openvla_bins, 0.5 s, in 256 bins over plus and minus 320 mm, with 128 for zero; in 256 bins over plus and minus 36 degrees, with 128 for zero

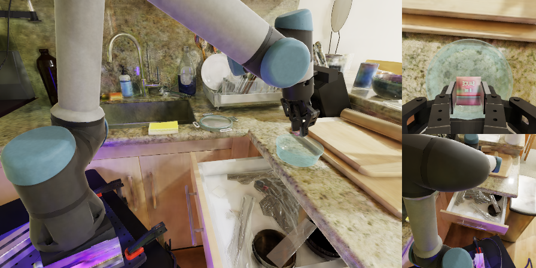R 289 -17 585, 30 81 50, 24 45 -86, 28. Camera 513, 0 -89 -46

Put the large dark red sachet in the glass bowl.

128 132 130 128 128 128 0
